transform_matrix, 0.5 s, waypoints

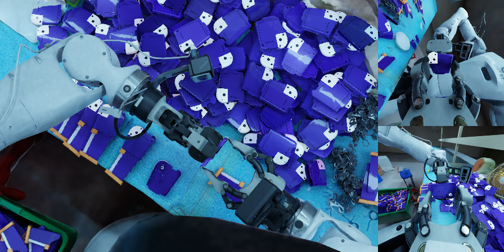R 290 -6 222, 48 88 0, 87 -48 12, 56. L 298 8 224, -40 -91 0, -12 5 99, 49. Camera 189 21 1050, 17 4 -99, 21 -98 0
right matrix: -0.106 0.870 0.481 0.290 0.063 -0.477 0.877 -0.006 0.992 0.123 -0.004 0.222; gripper: 0.056
left matrix: 0.907 -0.119 -0.404 0.298 -0.400 0.053 -0.915 0.008 0.131 0.991 0.001 0.224; gripper: 0.049

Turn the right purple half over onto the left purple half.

right matrix: -0.106 0.870 0.482 0.291 0.066 -0.478 0.876 -0.007 0.992 0.124 -0.007 0.221; gripper: 0.076
left matrix: 0.907 -0.119 -0.404 0.297 -0.401 0.053 -0.915 0.007 0.130 0.992 0.001 0.225; gripper: 0.036
